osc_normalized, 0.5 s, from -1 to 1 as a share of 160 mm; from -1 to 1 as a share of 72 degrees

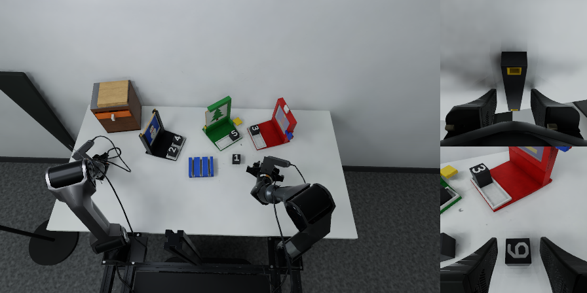R 321 -235 58, 74 -19 -64, -25 -97 -1, 52. L 311 504 20, 38 56 -74, -83 56 0, 43. Camera -98 -50 1001, 47 1 -88, 3 -100 1

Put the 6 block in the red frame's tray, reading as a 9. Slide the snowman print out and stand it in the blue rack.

[0.000, 0.000, 0.000, 0.000, 0.000, 0.000, -0.05, -0.054, -0.096, 0.114, 0.000, -0.003, -0.005, 0.15]
